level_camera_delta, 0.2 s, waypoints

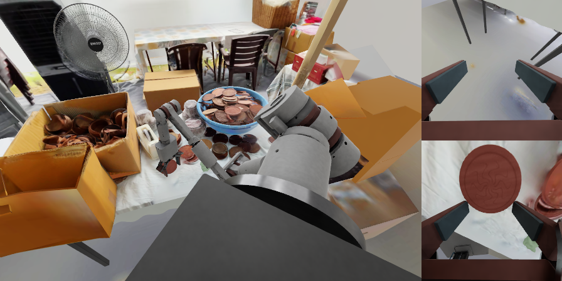R -177 698 520, 0 100 1, 61 -1 80, 74. L -713 809 -108, -65 66 37, 48 -2 88, 78. Base. Head -60 44. Camera 727, 0 70 72, 100 0 0

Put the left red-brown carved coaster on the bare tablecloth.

R519504476499503500486 L500500500500500500500 B500500500
